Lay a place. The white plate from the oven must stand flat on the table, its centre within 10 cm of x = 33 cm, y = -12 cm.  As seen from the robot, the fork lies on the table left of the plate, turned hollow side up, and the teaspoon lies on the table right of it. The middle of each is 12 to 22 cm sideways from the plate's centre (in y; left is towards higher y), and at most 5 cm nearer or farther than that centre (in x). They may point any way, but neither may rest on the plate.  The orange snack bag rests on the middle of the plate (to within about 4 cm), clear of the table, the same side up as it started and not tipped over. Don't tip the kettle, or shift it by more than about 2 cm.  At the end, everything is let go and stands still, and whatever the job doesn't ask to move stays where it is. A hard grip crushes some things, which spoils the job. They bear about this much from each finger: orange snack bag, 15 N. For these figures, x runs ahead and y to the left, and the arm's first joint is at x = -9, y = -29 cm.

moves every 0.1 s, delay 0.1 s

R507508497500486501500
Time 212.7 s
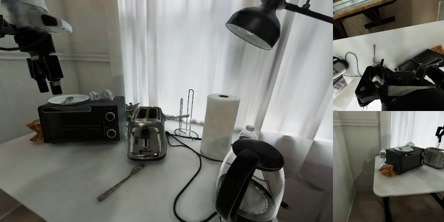C520 R412529350506600496415507552084e416431237

R514515495500473501500
R523526491500456502500
R530533488500445502500
R533536486500438502500
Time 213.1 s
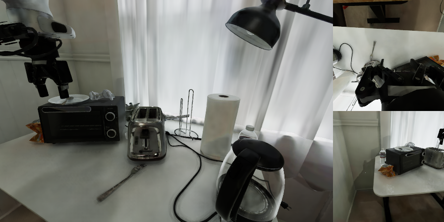C520 R416533349505600497403505526084e417431237

R534537484501434502500
R533537484501433502500
R533536484501432502500
R532537485501432502500
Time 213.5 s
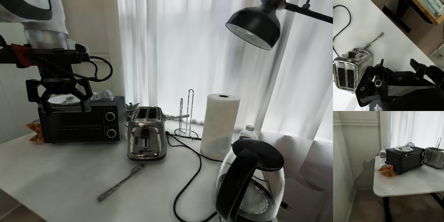C520 R426545345502600498408501462084e420431236

R531537486501432502500
R531540487501432502500
R531542488501431501500
R531546488501431501500
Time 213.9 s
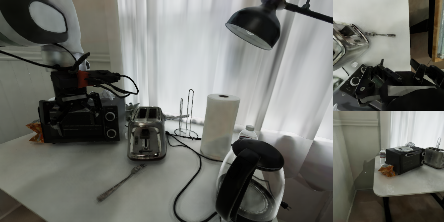C520 R435556341500600499453499412084e423431239

R531548489502432500500
R530550489502432500500
R530551489501432499500
R528548490501436499500
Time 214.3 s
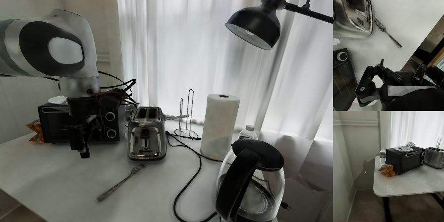C520 R445570337499600499520499402084e427432246

R526545492501440499500
R521536494501452499500
R516527496501463500500
R509515499501478500500
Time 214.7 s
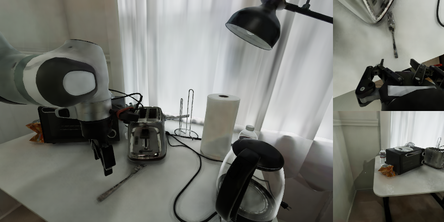C520 R452583333500600498570499429084e430434256

R504507501502488500500
R502501503502494501500
R501499503502497501500
R501498502
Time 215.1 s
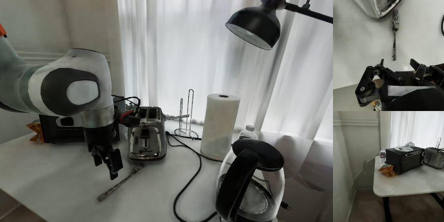C520 R454586333500600498579499439084e430435259

R501498502
R501498501
R500499501
hold
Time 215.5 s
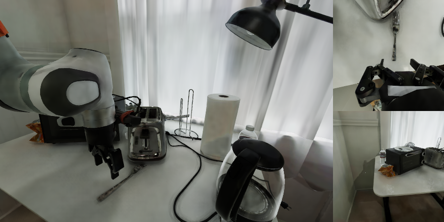C520 R454586333500600499580500440084e430435259

hold
hold
hold
hold
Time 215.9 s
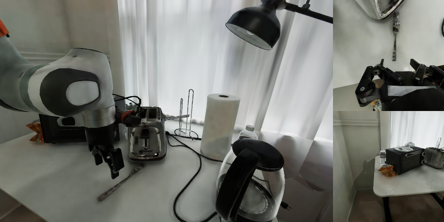C520 R454586334499600500580500440084e430435259

hold
hold
R500510499500500500484
R500520498500499500484
R501530498500499500469
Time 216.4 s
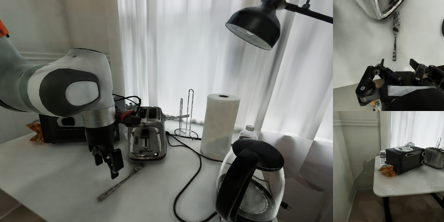C520 R454586334499600500580501440077e431435260

R501536498499499499479
R501531500499499499483
R500529501499498500474
R500525502499498500483
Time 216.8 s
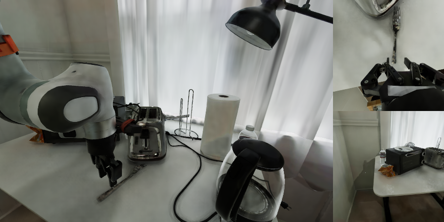C520 R454594332500600501580501440051e431437266

R501522503499498500484e515512520
R502519504499498500493e518511517
R504516504
R505514504
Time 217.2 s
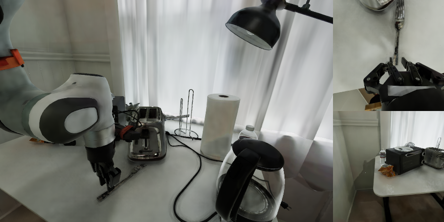C520 R453599332499600500581501442034e433439271

R502514505
R500513505
R500513505e517509510
R500513505e520509509
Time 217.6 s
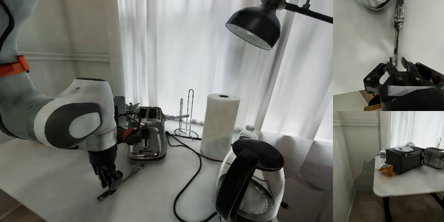C520 R454601332499600500581501442034e435441273

R502511504
R503508504
R501506505
R499505505
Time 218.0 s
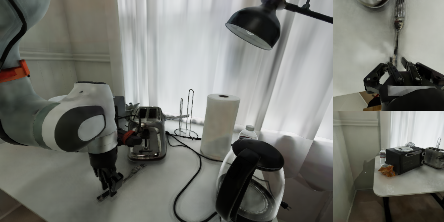C520 R455603332500600500581500442034e438442274

R499505505
R499505504
R500505504
R501504502
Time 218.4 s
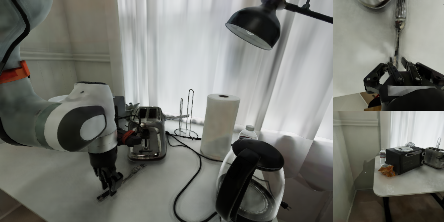C520 R454603332500600500581500442034e439442274

R501502501
R500501501
hold
hold
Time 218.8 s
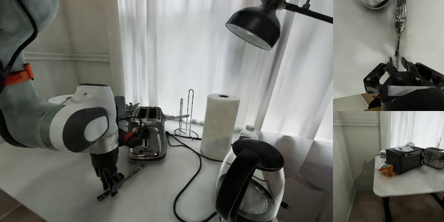C520 R455605333500600500581500441034e440443275

hold
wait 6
R500499499500500500465
R500499499500500500465
R500499499500500500468
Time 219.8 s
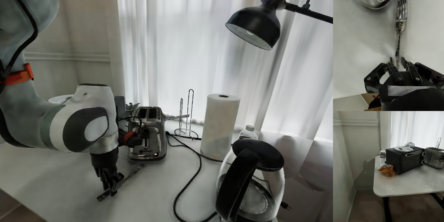C520 R454605333500600500581500441027e440443275

R500499499500500500478
R500499499500500500484
R500499499500500500484
R500499499500500500484
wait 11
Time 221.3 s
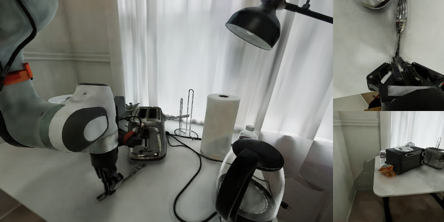C520 R454604333500600500581500442016e440443275

R492498496
R485497493
R477496490
R472494489
R469495488
R468497487e492494491
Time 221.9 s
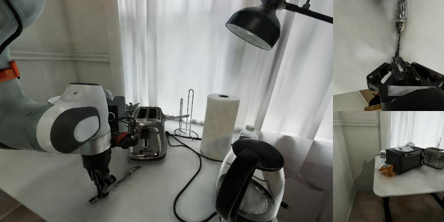C520 R449604330499600498582500442016e438442274

R468498487e493495493
R471500488
R479500491
R482500494
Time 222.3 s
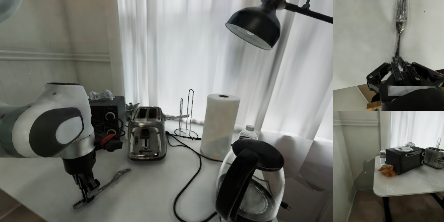C520 R440603325499600498581500442016e435440272

R483499496
R484499497
R486499498
R489500498
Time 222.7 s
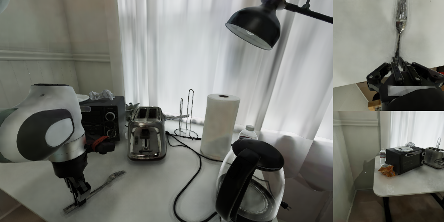C520 R435604323499600498581500442016e433440271

R493500500
R493500500
R493501500
R492501500
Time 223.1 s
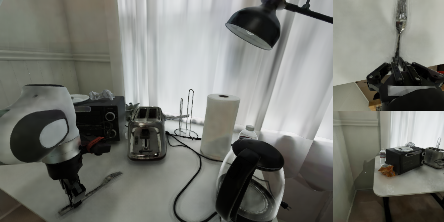C520 R432604322499600498581500442016e432439271

R494501500
R496501501
R498501502
R499500502
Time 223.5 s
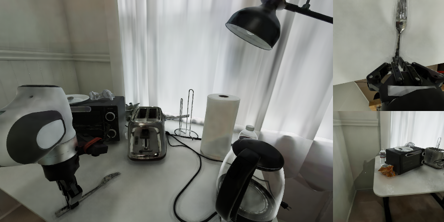C520 R431604321499600499581500442016e432439271

R499500503
R499500503
R499500502
R499501502
